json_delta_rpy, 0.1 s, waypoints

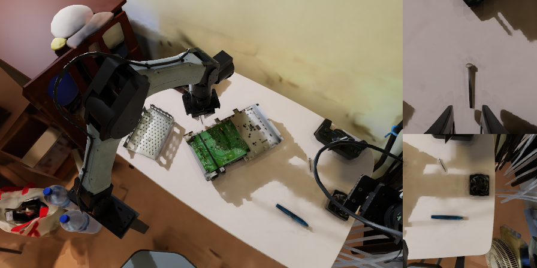R 275 -290 309, 45 0 -89, 2 -100 1, 98. L 386 160 34, -2 0 -100, 74 -68 -2, 24. Camera 34 -71 789, 36 23 -90, 54 -84 0

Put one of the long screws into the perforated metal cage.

{"right": {"position": {"x": 0.0, "y": 0.0, "z": 0.1}}, "left": {"position": {"x": 2.5, "y": 1.2, "z": -13.2}, "rotation": {"roll": 0.1, "pitch": 0.1, "yaw": -0.4}, "grip": 0.25}}
